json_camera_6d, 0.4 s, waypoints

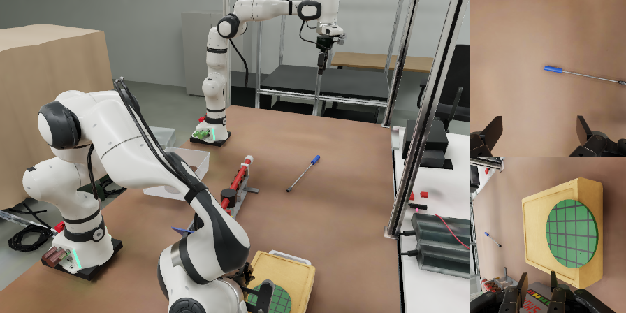R 36 339 888, 35 20 91, -26 96 -11, 34. L 427 -415 1645, 2 88 47, -37 44 -82, 90. Camera 890, 0 -88 -47
{"right": {"position": [0.036, 0.339, 0.888], "rotation": [0.900, 0.195, -0.390, -0.258, 0.959, -0.115], "gripper": 0.034}, "left": {"position": [0.427, -0.415, 1.645], "rotation": [0.927, 0.163, -0.337, -0.374, 0.441, -0.816], "gripper": 0.090}}

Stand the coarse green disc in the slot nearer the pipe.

{"right": {"position": [0.040, 0.371, 0.866], "rotation": [0.880, 0.209, -0.426, -0.226, 0.974, 0.012], "gripper": 0.034}, "left": {"position": [0.427, -0.415, 1.645], "rotation": [0.927, 0.163, -0.337, -0.374, 0.441, -0.816], "gripper": 0.090}}
